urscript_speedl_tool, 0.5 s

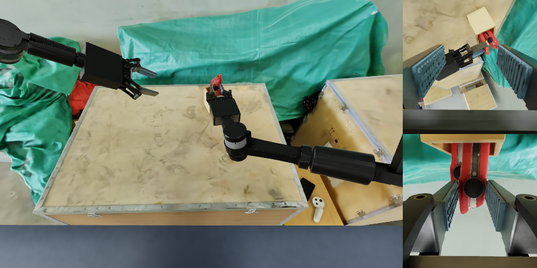R 64 516 634, -12 14 98, -99 4 -13, 31. L -156 404 516, 71 62 34, -12 -37 92, 59. Base. Head 0 53. Camera 665, 0 79 61, 100 0 0

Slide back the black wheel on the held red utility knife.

speedl(in_tool([0.025, 0.002, 0.003, 0.00, 0.00, 0.00]), a=5) # right
rq_move(117) # right
speedl(in_tool([0.000, 0.000, 0.000, 0.00, 0.00, 0.00]), a=5) # left
rq_move(71) # left
set_base([0.000, 0.000, 0.000])
set_head([0.00, 0.00])
